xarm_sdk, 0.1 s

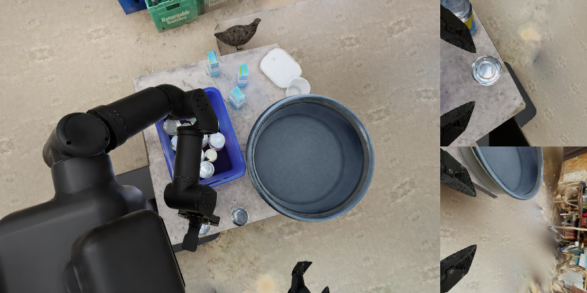R 482 -348 205, 78 19 -59, 25 -97 1, 95. L 108 -63 105, -18 -29 -94, -85 53 0, 95. Camera 239 81 1113, 4 11 -99, 95 -30 1
right.set_servo_cartesian([482.0, -347.6, 204.8, 179.0, -53.5, 15.1])
right.set_gripper_position(849)
left.set_servo_cartesian([108.4, -62.9, 105.3, -179.8, -20.0, -122.3])
left.set_gripper_position(850)

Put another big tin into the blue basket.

right.set_gripper_position(850)
left.set_servo_cartesian([108.4, -70.6, 100.5, -179.9, -20.0, -121.7])
